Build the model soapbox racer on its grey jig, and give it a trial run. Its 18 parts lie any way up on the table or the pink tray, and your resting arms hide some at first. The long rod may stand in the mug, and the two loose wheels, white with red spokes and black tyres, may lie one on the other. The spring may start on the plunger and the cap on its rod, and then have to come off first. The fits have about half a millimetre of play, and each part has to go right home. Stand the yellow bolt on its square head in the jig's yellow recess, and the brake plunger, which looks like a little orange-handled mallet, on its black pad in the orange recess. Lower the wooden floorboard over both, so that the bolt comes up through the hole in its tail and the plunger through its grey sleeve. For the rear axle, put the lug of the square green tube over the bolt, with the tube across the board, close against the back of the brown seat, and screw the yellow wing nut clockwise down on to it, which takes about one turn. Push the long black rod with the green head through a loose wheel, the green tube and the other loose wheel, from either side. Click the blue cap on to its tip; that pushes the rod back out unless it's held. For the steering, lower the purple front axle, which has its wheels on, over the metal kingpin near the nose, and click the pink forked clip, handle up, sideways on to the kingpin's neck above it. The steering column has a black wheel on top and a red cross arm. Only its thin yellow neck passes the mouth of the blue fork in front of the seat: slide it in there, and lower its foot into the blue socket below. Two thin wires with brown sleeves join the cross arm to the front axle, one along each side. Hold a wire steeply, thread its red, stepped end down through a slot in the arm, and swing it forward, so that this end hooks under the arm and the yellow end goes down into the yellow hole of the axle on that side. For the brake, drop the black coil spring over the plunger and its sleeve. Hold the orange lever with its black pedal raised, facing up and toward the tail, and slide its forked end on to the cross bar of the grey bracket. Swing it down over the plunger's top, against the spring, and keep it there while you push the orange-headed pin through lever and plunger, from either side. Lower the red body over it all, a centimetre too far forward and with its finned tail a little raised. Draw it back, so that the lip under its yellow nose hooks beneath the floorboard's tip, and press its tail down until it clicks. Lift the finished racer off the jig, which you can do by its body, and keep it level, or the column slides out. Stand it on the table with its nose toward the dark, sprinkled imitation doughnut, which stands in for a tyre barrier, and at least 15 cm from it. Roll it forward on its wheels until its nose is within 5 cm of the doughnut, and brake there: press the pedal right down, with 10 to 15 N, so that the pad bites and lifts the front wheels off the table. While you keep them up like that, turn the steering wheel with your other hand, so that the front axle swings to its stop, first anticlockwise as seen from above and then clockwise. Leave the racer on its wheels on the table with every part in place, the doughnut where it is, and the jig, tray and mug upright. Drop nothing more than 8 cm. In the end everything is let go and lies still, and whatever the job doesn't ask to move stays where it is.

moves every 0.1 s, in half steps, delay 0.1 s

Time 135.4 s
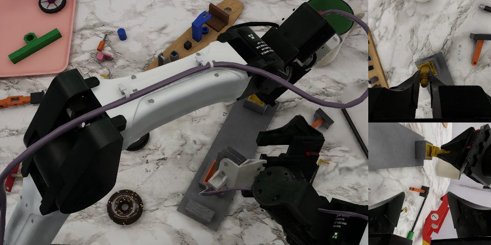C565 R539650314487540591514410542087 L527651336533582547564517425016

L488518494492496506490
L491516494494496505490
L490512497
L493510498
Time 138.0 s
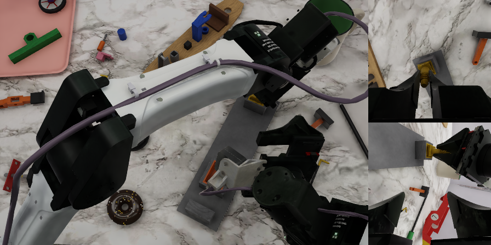C565 R539650314487540591514410542087 L527653335529585544566516427016

L500512487483500500490
L500512487479502498490
L499514488478502497490
L499514488476504495490
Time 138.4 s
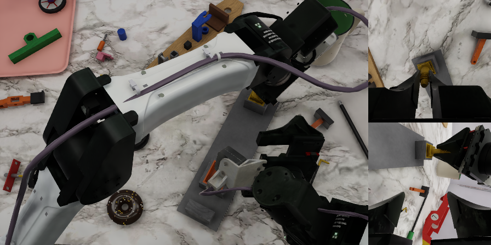C565 R539650314487540591514410542087 L527652335529587539567511427016

L499516488476504495490
L500518490478504497490
L500520490476504498490
L498520491480504500490
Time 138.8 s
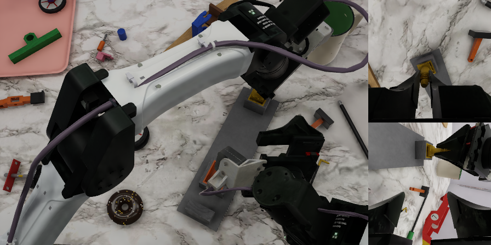C565 R539650314487540591514410542087 L526652336532590531567502426016

L498520491483504500490
L500522493488502501490
L498522494491502502490
L500522493494502502490
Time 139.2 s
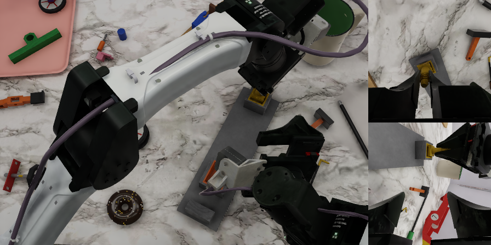C565 R539650314487540591514410542087 L526652337534591525567496426016

L500520493
L500522493
L500520493
L500520493
L500520493
L500520493
L500520493
L500520493
L500520493
L500520493
L500520493
L500520493
L500518493
L499514496
L499510496498500501490
L500504497
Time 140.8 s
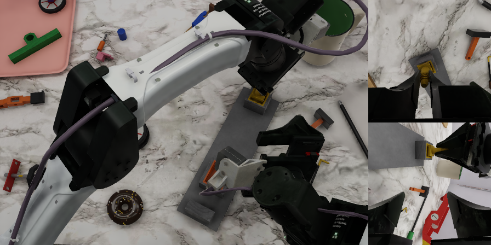C565 R539650314487540591514410542087 L526652337534591524567495426016

L499502498
L500502500500500500490
L500500500
hold
L500496500
L500492500
L500488500
L499484498
L502484496
